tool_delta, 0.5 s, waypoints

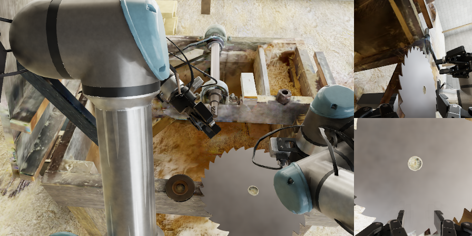R 283 694 372, 0 100 0, 11 0 99, 50. L 91 689 538, 66 42 -62, 15 -89 -44, 64. Camera 753, -3 75 66, 100 4 0

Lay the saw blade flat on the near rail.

R488501495500500500500 L500500500500500500501
